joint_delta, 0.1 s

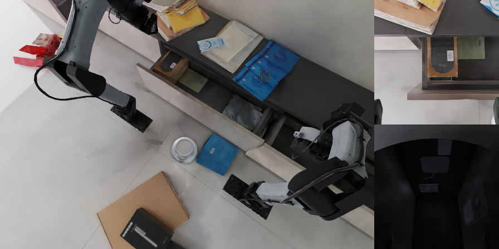R joints -9 95 72 -59 28 -101, 305 -460 269, 4 -48 -88, 100 0 5, 76. L joints 12 76 99 -85 6 10, 268 370 461, 48 0 -88, 1 -100 0, 98. Camera -103 -79 959, 26 18 -95, 57 -82 0

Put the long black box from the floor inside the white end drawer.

R487515430603531485489 L500500500500500500501
